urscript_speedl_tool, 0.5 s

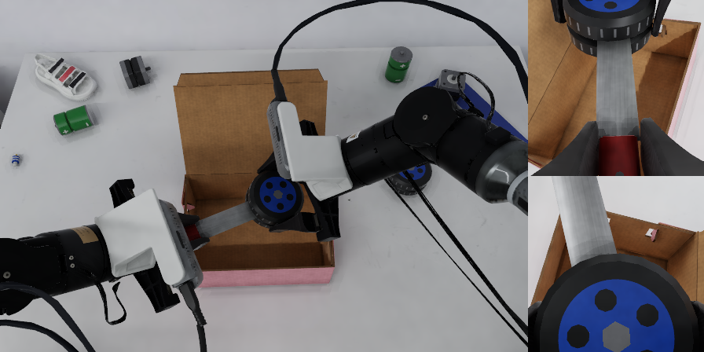R 4 536 271, -71 71 1, -17 -19 97, 70. L -97 514 214, 61 66 44, 41 21 -89, 21. Camera 706, -2 87 49, 100 2 0

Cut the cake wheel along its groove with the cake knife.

speedl(in_tool([-0.015, 0.010, -0.005, -0.02, -0.01, -0.01]), a=5) # right
rq_move(172) # right
speedl(in_tool([-0.015, 0.002, -0.018, 0.00, 0.00, 0.04]), a=5) # left
rq_move(255) # left
